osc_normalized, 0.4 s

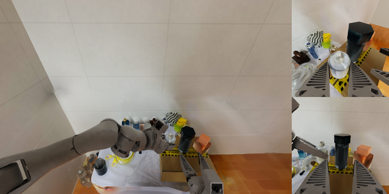R 362 -187 202, 97 0 -25, 0 -100 2, 79. L 448 -101 191, 48 -57 -67, -77 -64 0, 61. Base. Camera 44 26 743, 84 0 -55, 0 -100 1

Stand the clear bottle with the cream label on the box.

[0.000, 0.000, 0.000, 0.000, 0.000, 0.000, -0.33, -0.005, 0.004, -0.098, 0.001, -0.013, -0.004, 0.16, 0.000, 0.000, 0.000]
